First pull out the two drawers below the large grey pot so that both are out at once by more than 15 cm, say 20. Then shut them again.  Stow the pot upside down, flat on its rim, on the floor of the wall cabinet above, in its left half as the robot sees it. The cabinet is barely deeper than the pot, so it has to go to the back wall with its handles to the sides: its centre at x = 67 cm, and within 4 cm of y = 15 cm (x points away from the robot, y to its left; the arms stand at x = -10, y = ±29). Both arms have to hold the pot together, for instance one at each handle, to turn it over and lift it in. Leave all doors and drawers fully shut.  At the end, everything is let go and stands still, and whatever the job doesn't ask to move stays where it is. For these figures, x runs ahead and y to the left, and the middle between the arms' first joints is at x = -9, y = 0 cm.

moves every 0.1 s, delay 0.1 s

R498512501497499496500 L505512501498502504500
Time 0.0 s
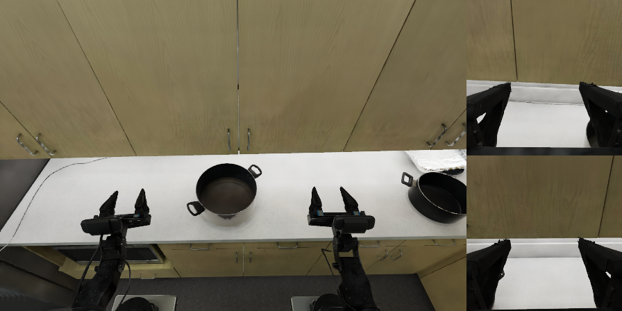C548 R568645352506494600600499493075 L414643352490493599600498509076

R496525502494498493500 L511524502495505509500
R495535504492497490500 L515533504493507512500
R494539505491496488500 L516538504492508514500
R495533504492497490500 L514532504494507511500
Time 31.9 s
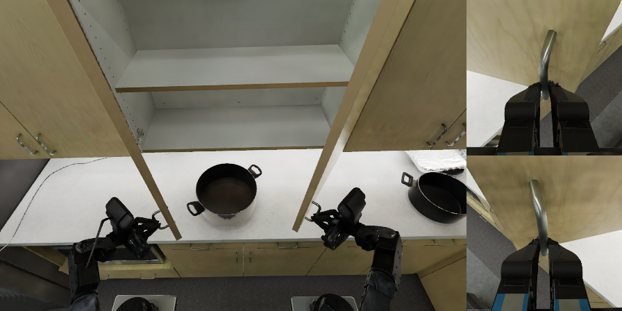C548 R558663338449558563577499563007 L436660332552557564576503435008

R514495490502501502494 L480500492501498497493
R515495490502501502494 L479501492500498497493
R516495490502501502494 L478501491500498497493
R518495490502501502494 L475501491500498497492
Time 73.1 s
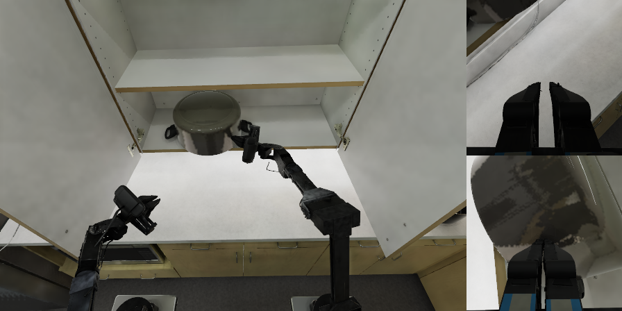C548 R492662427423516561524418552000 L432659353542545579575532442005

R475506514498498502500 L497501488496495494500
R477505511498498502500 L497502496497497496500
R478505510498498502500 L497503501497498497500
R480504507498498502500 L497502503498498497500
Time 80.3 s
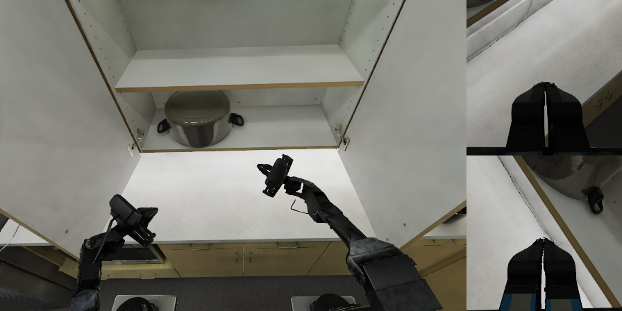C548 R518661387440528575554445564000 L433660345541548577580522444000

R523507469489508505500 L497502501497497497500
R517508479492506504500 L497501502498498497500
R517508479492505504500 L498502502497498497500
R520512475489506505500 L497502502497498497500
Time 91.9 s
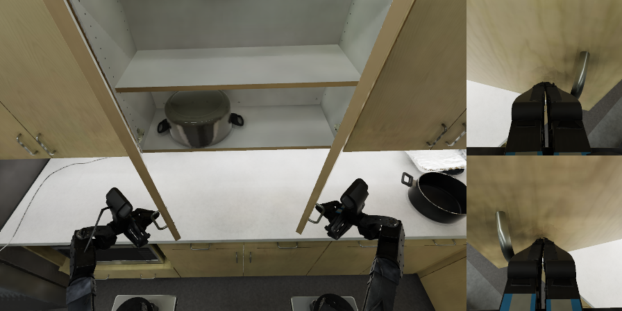C548 R560661345450557565577494564000 L436660341553556563575503434000

R478504520497497504500 L523501519
R476504523498497504500 L524499522500502499500
R476503527498498505500 L523500527501500498500
R475503527499498505500 L526500526
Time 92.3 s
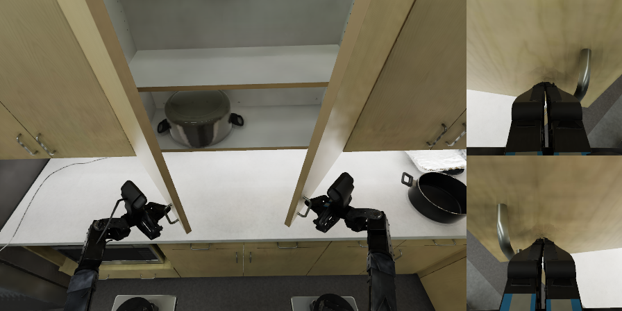C548 R552661351448557563575495566000 L444660346555556562573502432000

R475502530500499506500 L528499528503500496500
R474502532502501508500 L528498532505498495500
R475503533502502508500 L527498533505497495500
R475502535503502508500 L526497535505497495500
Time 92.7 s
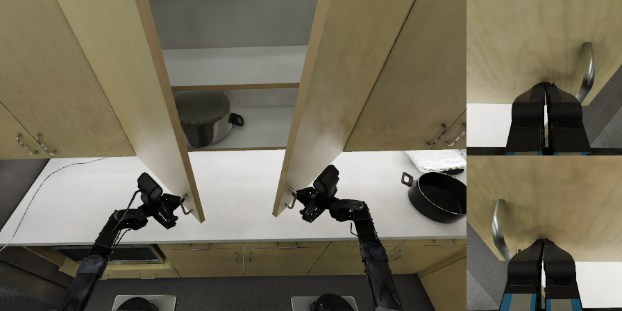C548 R544661359445552565575496567000 L454661355558551564573501432000

R475504536503502508500 L526497537506497494500
R477504536503503508500 L524497536506496494500
R478504537503503508500 L523498537506495494500
R479505539503503509500 L522498539506495494500
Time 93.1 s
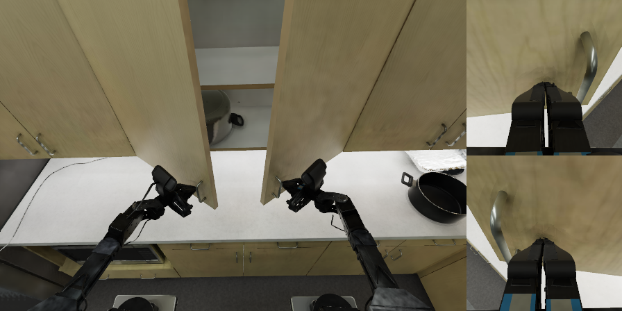C548 R536661370444544570576495564000 L464660366559543569575502434000

R480505538502503509500 L521498539505496494500
R481505539503504508500 L519498539505495493500
R481505540503504508500 L518498541505495493500
R483505539503504508500 L517498539505495493500
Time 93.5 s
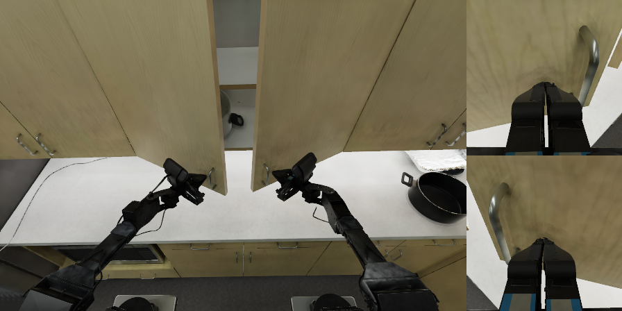C548 R530660381444534575579495561000 L471660379558533574578503437000

R485506540503504508500 L516497540505495493500
R485504542504505509500 L514497541505494493500
R488506536502504508500 L512496537505495493500
R488506537502504508500 L512496537506496494500
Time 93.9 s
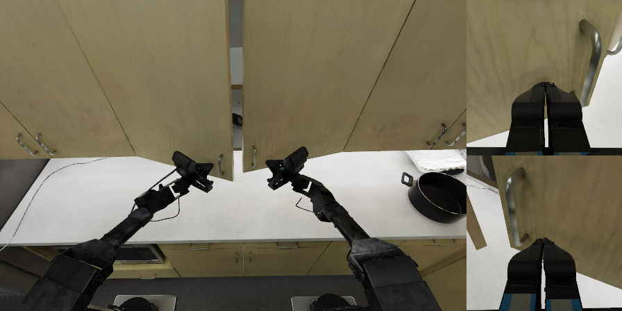C548 R525660394446525580582496557000 L475660392555525580582502442000

R489505540504504507500 L511496540507496494500
R491505530503503506500 L509495529505497495500
R493505528502502506500 L507495527504497495500
R493505532503503506500 L507494530506498495500
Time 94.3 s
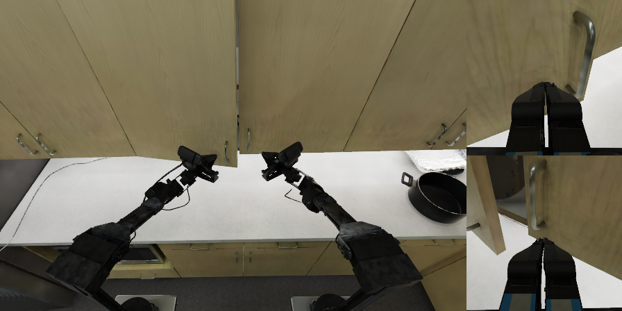C548 R523660404449518584585497553000 L478661403552517583585501447000

R493504534504503506500 L506494533507498495500
R493504530504502506500 L504494531506497496500
R495504521502501505500 L501494521504498497500
R496504519502501505500 L500493518504498498500
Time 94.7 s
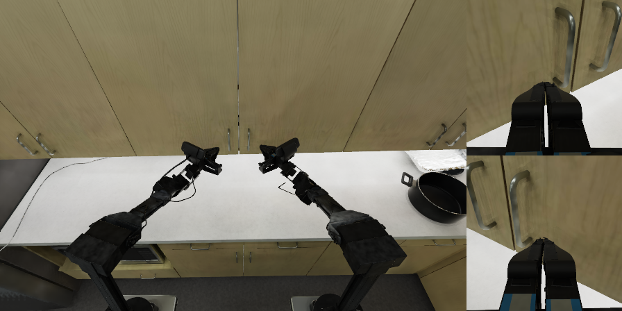C548 R522660413451511587587498549000 L479661413551511586586500449000

R496505518502501504500 L501493518505499498500
R496504517502501504500 L500493517505498498500
R495504512501500503500 L499494512504499499500
R495505511 L500493510503499499500
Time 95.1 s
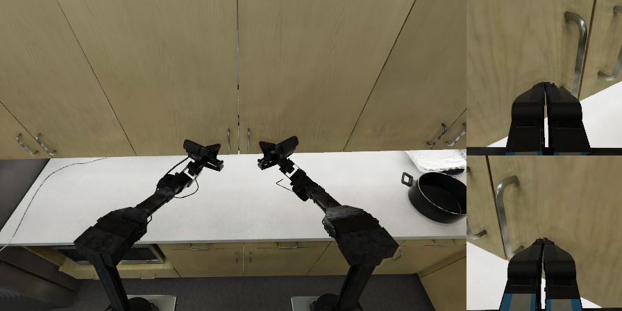C548 R522660418453508588588498547000 L480661417549507587587500451000

R494506511 L499494511
R494505512501499502500 L499495512
R494508511 L500495510503500499500
R494508510 L500496509
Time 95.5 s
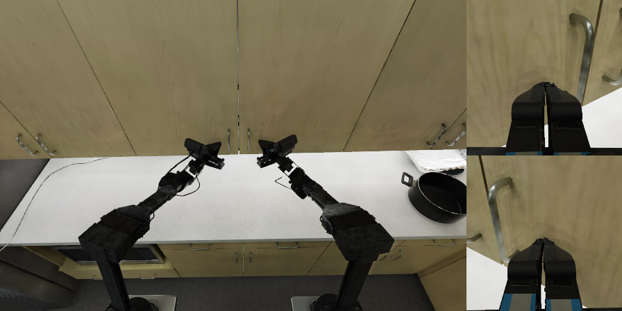C548 R522661420453507588588498547000 L481661420549506587587500451000

R494507509 L499496510
R494507508 L498494508
R494506508 L497493506
R500500500500500500500 L500500500500500500500
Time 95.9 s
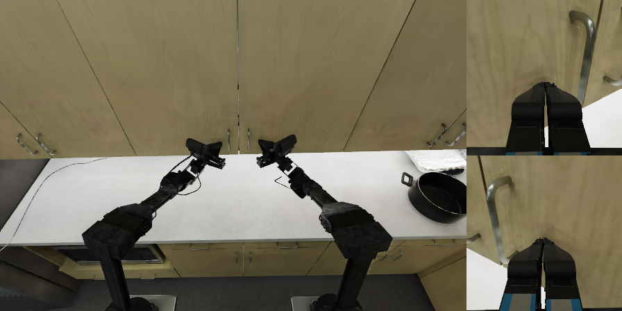C548 R522661421453507588588498548000 L482662421550505587587500450000

R500500500 L500500500
R501498496
R500498496 L498499501
hold
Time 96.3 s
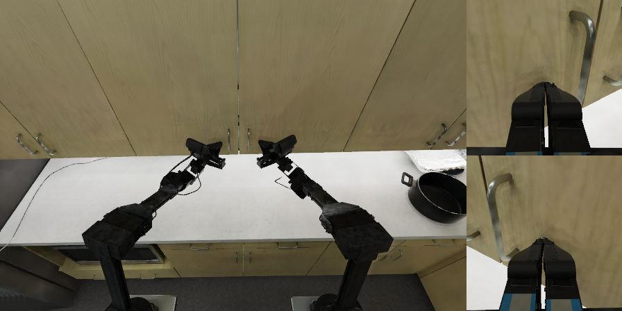C548 R522661420453508588588497548000 L482662421550505587587500450000

L498498501
R498501501
R499500501 L498500501
L499500501
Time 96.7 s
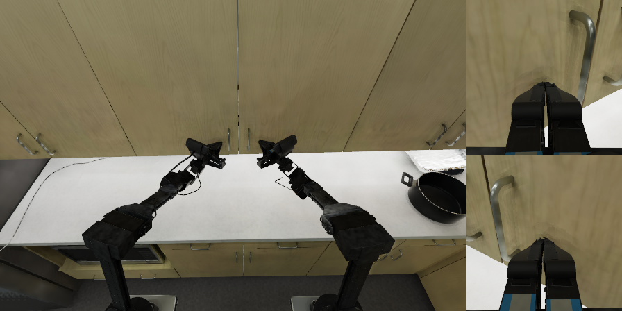C548 R522660420453507588588497548000 L482662421550505587587500450000

L498499501
R501502502
R500502501
L498499501
R499503501
R505499487500500500514 L494496487500500500514
R510497474499500500505 L488494474500500500505
R514493465500500500506 L484486464502500499505
R516493464 L482482462503499499500
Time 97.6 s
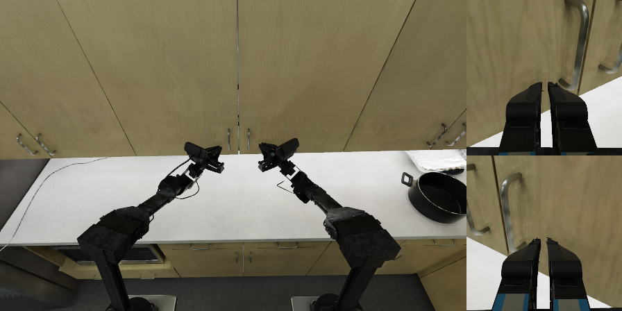C548 R523660414452508587588497548006 L480664415550508586587499450005

R516498465 L481485464
R514500465500500501515 L482489464502499500515
R514503464500500501515 L481491463503499500515
R513506465500500501508 L481491463503499500508
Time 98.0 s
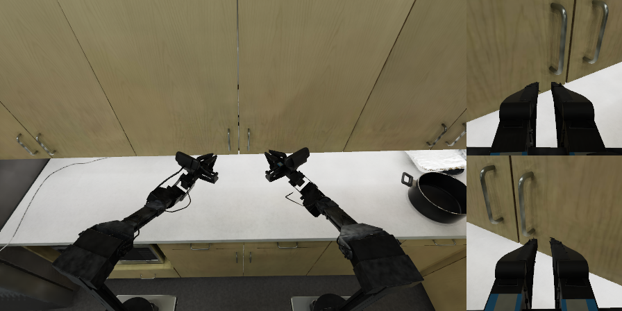C548 R528658401452507587588498548018 L475661402550507587587499450017

R514507465499500501517 L481493463502499500518
R514508465499501501517 L481495463502499500517
R513508465499501501510 L482495464502499500509
R512508468499500501516 L482496467502499500515
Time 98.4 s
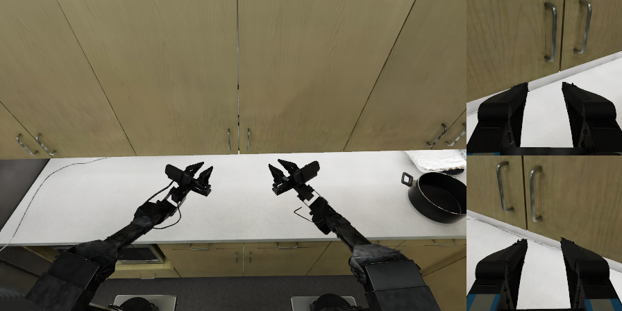C548 R533658388452505588588498548038 L470660388549505587587500451038

R510508473498500501515 L484498472501499500515
R509509478498500501508 L486499477501499500508
R507509483 L490500481
R506510487 L492500485
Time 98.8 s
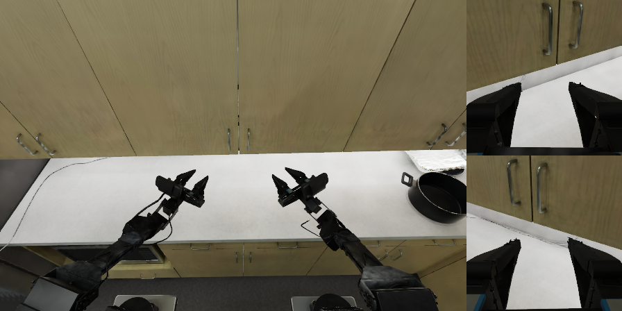C548 R536658378452505588588498548053 L465659378549504587587500451052

R504509493 L494500491
R503509495498500501507 L494501494500499500507
R504509495497500501508 L494502494500499500507
R504508494497501501505 L494502493
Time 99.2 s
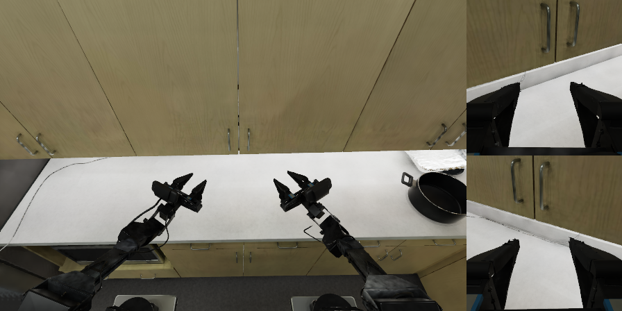C548 R537659374452504587587498549057 L464658374549504587587500451057

R504508494 L494502493
R504510495497500501500 L494502493
R504510495497500501500 L494501494
R504510498 L496502497
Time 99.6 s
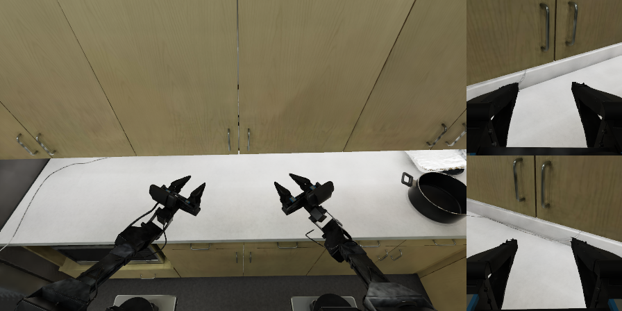C548 R538659371452504587587498548060 L463658371549503587587501451059

R502508500 L497503499
R501508502 L497503501
R502509502497501501500 L497503501
R502508502 L497503501
R501509503 L498502502
R501509503 L498502502
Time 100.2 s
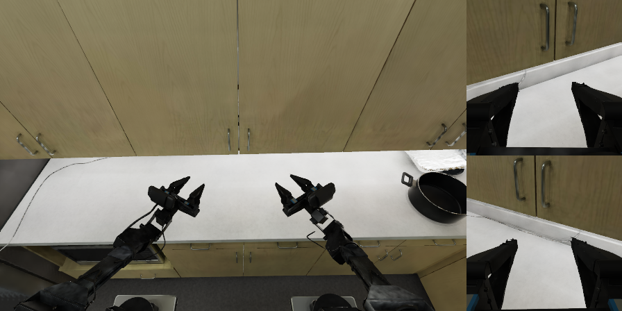C548 R538659370452504588588499548060 L462658370548503587587501452059

R500508502 L498502502
R502509503 L498503502
R501509503 L498502502
R501509503 L498502501
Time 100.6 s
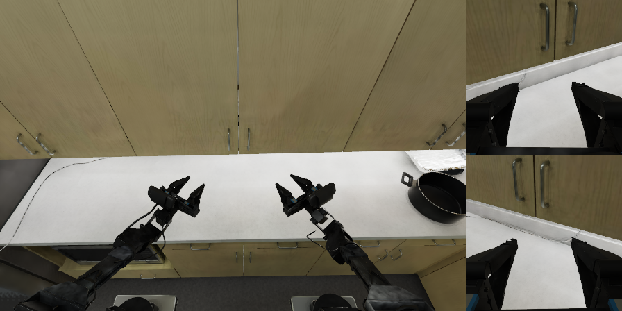C548 R539659370452504588588499548060 L462658370548503587587501452059

R500509502 L498502501
R500509502 L498502502
R500509502 L498503502
R501509502 L498503502
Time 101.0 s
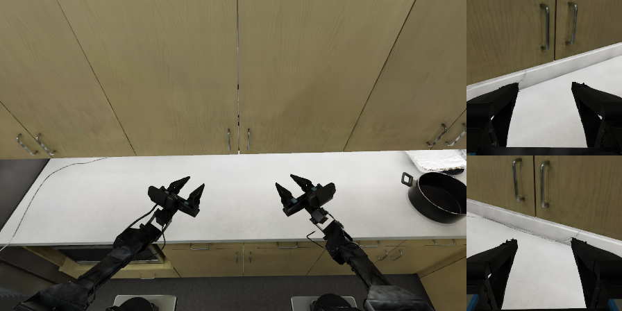C548 R539659370452504588588499548060 L462658370548503587587501452059

R501509502 L498503502
R501509502 L498503502
R500508503 L498503502
R500508503 L498503502
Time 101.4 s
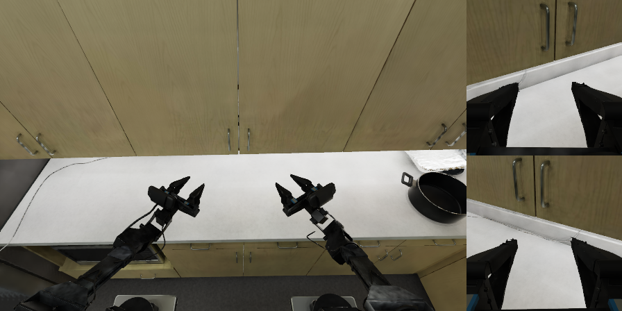C548 R539659370452504588588499548060 L462658370548503587587501452059

R501508503 L498503502
R501508503 L498503502
R501508503 L498503502
R500509502 L498503502
R500508503 L498503502
R500508503 L498503502
done
